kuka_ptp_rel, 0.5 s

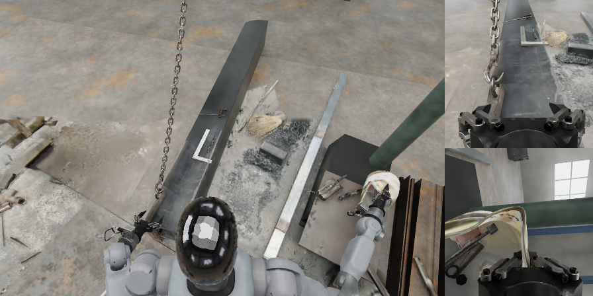R joints -67 41 59 70 -39 -5 -6, 502 -847 231, 81 -58 -12, 6 -13 99, 9. L joints 108 -82 -74 -137 -13 35 45, 303 331 156, 79 -21 -57, -25 -97 1, 97. Camera -105 -39 1382, 56 3 -82, 6 -100 0

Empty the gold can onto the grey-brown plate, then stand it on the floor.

R: PTP_REL {A1 -0.34, A2 0.94, A3 0.14, A4 -0.08, A5 -0.75, A6 0.49, A7 2.32}
R: GRIP(0.0)
